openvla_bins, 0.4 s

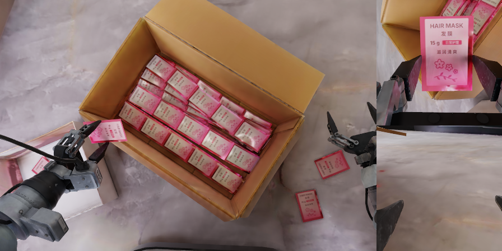R 412 -48 723, -19 -91 37, 97 -24 -7, 101. L -191 19 616, 38 -56 74, 12 82 56, 59. Camera 871, -8 -10 -99

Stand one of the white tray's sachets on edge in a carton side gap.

128 128 128 128 128 128 255 179 104 119 168 112 194 136
